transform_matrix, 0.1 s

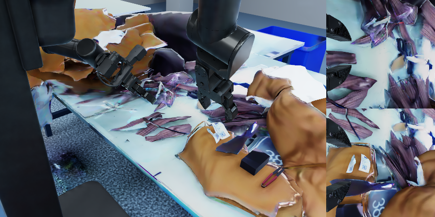R 297 -386 198, 44 21 -87, 10 -98 -18, 72. L 311 -31 97, 66 -6 -75, -9 -100 0, 51. Camera -326 -849 657, 57 65 -51, 75 -66 0
right matrix: 0.891 0.097 0.444 0.297 0.004 -0.979 0.205 -0.386 0.455 -0.181 -0.872 0.198; gripper: 0.072
left matrix: 0.744 -0.085 0.663 0.311 -0.065 -0.996 -0.055 -0.031 0.665 -0.002 -0.747 0.097; gripper: 0.051

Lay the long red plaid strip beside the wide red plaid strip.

right matrix: 0.891 0.096 0.444 0.297 0.003 -0.979 0.205 -0.386 0.454 -0.181 -0.872 0.198; gripper: 0.073
left matrix: 0.743 -0.087 0.663 0.298 -0.062 -0.996 -0.061 -0.015 0.666 0.004 -0.746 0.133; gripper: 0.052
